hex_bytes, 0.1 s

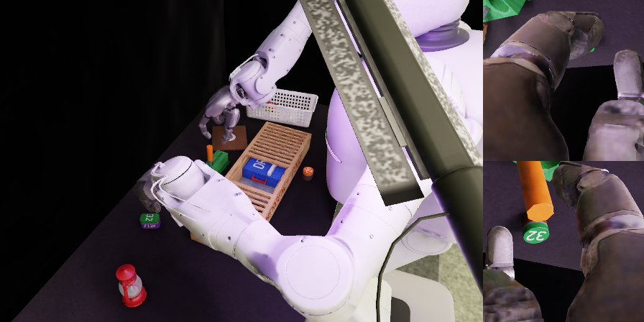R -70 667 873, -4 100 -8, 87 0 -50, 40, tips -51 -70 201, -48 -119 201, -26 -77 96, -5 -81 91, 14 -87 80. L -178 662 624, 8 94 33, -97 0 24, 16, tips -40 83 193, -39 105 192, -22 72 103, -2 75 100, 16 82 88. Camera 804, 0 66 75, 100 -1 0

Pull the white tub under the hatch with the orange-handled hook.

7A97C68BE7FD8668028A0800800800800800800800800800800800800800800800800800800800800800CD7800800800800800800800800800800800800800800800
